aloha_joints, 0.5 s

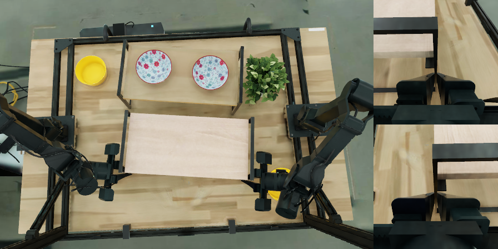R joints 60 88 43 -23 41 -121, -201 -209 81, 8 70 -71, 99 -13 -1, 3. L joints -48 76 25 3 -28 153, -159 188 73, -9 -75 -66, -99 12 0, 3. Camera -185 -20 1029, 19 0 -98, -5 -100 -1
[-0.831, 1.325, 0.431, 0.056, -0.487, 2.670, 0.04, 1.055, 1.532, 0.752, -0.409, 0.712, -2.119, 0.04]

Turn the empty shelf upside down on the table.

[-0.832, 1.251, 0.486, -0.074, -0.485, 2.672, 0.00, 1.055, 1.494, 0.809, -0.508, 0.715, -2.110, 0.00]
